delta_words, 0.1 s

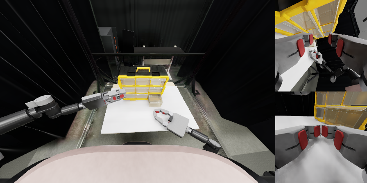R 149 640 323, -77 19 61, 61 -9 79, 8. L -101 456 380, 90 8 44, 20 -95 -24, 61. Base. Camera 672, 0 75 66, 100 0 0

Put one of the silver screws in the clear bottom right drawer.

R right 3 near 2 ccw 1 tipright 3 close 1 L right 0 tipaway 0 close 1 B500500500
